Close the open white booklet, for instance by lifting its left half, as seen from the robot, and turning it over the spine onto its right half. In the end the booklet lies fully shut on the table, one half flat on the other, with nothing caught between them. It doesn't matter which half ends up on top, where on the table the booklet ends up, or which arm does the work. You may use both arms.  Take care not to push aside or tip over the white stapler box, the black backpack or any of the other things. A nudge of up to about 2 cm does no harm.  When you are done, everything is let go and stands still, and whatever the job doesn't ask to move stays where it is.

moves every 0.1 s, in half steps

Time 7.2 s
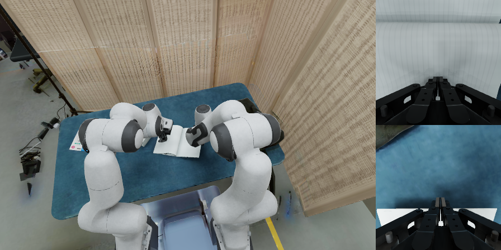C556 R518787405504600500483500402001e542641330 L457796416516599496483499401001e432653338

R487486503 L505506497
R487488503 L505506497
R485484502 L505506497
R485482502 L505506497
R485484502 L504506499
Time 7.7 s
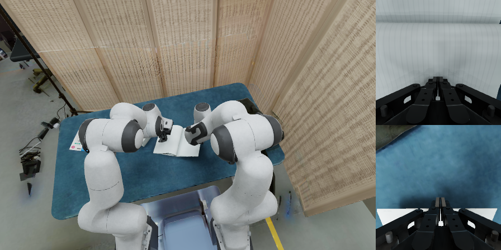C556 R516783405504600500483500402001e542640328 L457796416516599496483499401001e432653338

R487492503 L504506499
R489496501 L504506499
R489498501 L504506499
R489498501 L504506499
R491500502 L504506499
R491500502 L504506499
R491500502 L504506499
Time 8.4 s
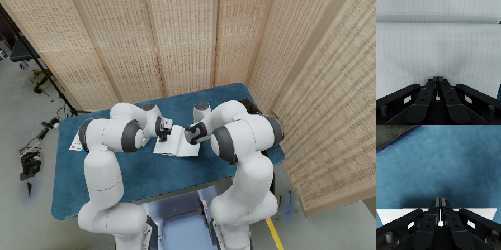C556 R516783405504600500483500402001e542639327 L457796416516599496483499401001e432653338

R491500502 L504506499
R491500502 L504506499
R491500502 L504506499
R491500502 L504506499
R491500502 L504506499
R491500502 L504506499
R491500502 L504506499
R504498499503498513499 L502506499
R515494498504498526499 L500506500
R521508497507500535499 L500506500
R520524495505500536499 L500506500
R492530498507500537499 L500506500
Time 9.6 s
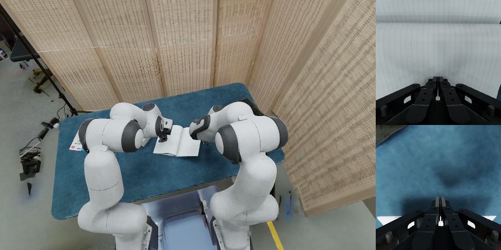C556 R519784404483598503483500401001e546639326 L457796416516599496483499401001e432653338

R474526506507500535499 L500506500
R462496511506498533499 L500506500
R462474511505498530499 L500506500
R462452511504500517499 L500506500
R457442507 L500506500
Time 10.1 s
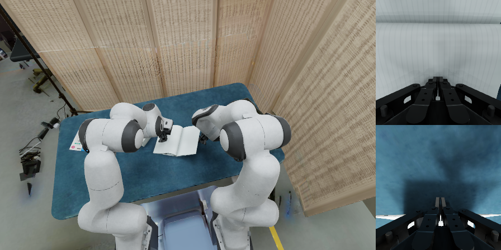C556 R510781407458590508483500401001e549639328 L457796416516599496483499401001e432653338

R462450503 L500506500
R462458503 L500506500
R461464506 L500506500
R450462510 L500506500
R442464510 L500506500
